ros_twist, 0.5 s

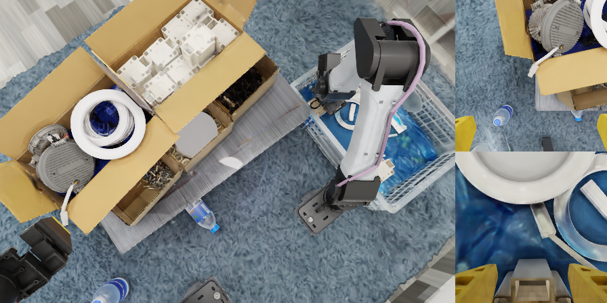R 225 -486 73, -3 -43 -90, -100 4 1, 55. L 276 275 560, 47 1 -88, -1 -100 -2, 94. Camera 148 -3 996, 15 -11 -98, -61 -79 0

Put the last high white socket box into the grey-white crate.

right_twist: {linear: {x: 0.003, y: -0.001, z: 0.118}, angular: {x: -0.01, y: -0.01, z: 0.01}}
right_gripper: {position: 0.056}
left_twist: {linear: {x: 0.000, y: 0.000, z: 0.000}, angular: {x: 0.00, y: 0.00, z: 0.00}}
left_gripper: {position: 0.094}
